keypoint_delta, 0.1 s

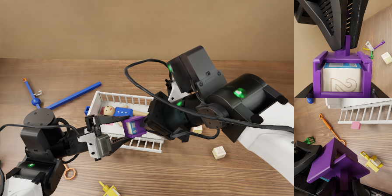R -15 430 248, -63 74 22, 72 67 -19, 16. L -64 456 257, 95 6 31, 20 63 -75, 42. Camera 703, -3 80 61, 100 4 0

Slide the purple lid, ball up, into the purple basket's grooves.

R497501500501502495495497497 L500500500497493509502507491
